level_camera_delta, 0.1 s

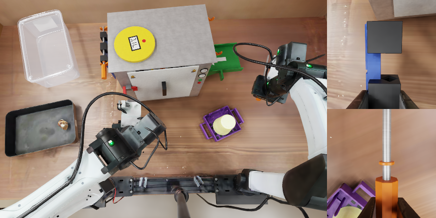R 343 636 253, 9 98 20, 93 -2 -36, 15. L -110 609 135, -14 85 52, 99 12 6, 25. Camera 783, -1 96 30, 100 1 0

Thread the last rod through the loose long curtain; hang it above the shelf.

R483490470502470503485 L502486506511526514475
